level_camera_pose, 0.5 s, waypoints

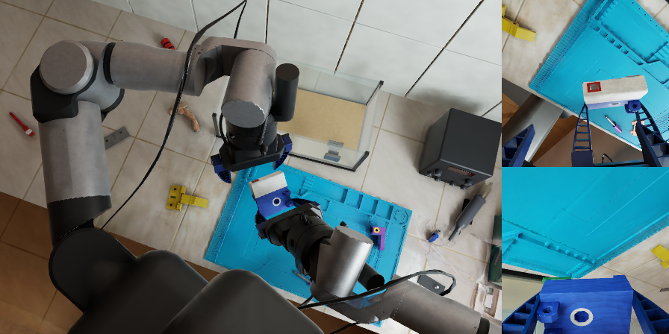R 57 946 171, -30 83 47, -92 -11 -39, 78. L 4 841 223, 2 97 -24, 95 7 32, 93. Camera 1055, 0 96 27, 100 0 0
R514736293470583547408489461078 L501710306502597476595507532093

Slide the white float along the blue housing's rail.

R514737293470583547408489461037 L498718309516592464593498536092
